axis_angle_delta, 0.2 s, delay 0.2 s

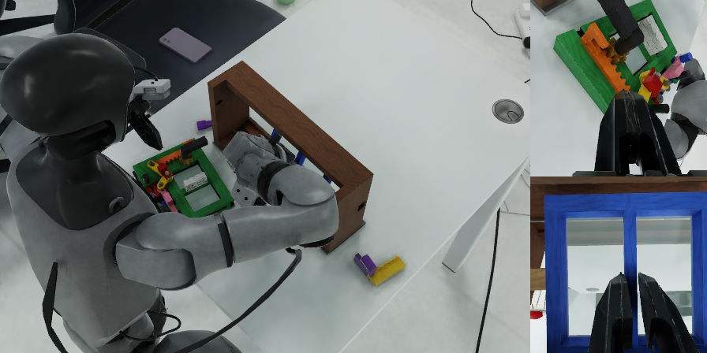R 325 -69 104, 59 -5 -81, 9 100 0, 10. L 215 169 58, 2 -78 -63, -71 -46 54, 0. Camera -168 -475 1054, 40 38 -84, 69 -72 0

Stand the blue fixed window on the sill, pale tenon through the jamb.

right position: 0.6 -0.1 0.4; rotation: -0.05 -1.00 -0.06 4.9; gripper: 0.0
left position: 0.0 0.0 0.0
